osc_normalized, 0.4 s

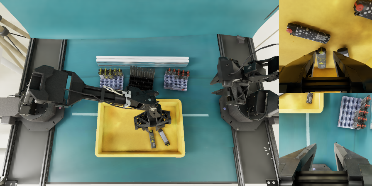R 40 -257 213, 1 42 -91, 100 0 2, 31. L -93 -42 25, -34 -8 -94, 15 -99 3, 31. Camera -158 24 806, 29 -1 -96, 0 -100 1

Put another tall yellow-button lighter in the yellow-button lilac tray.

[0.000, 0.000, 0.000, 0.000, 0.000, 0.000, 0.08, 0.008, -0.001, -0.002, 0.000, 0.000, 0.000, 0.08]
